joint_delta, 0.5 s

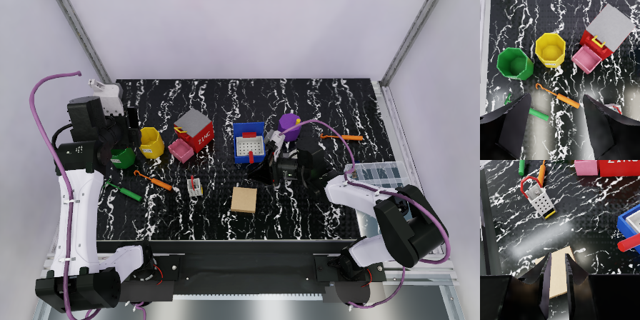R joints 31 82 35 27 -41 5, 256 -19 134, 27 92 -28, 89 -35 -30, 11. L joints 6 62 75 -49 4 3, 299 326 289, 81 0 -58, 0 -100 0, 61. Camera -176 11 952, 51 1 -86, 0 -100 -1

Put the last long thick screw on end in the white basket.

R406378526156517430499 L500500500500500500501
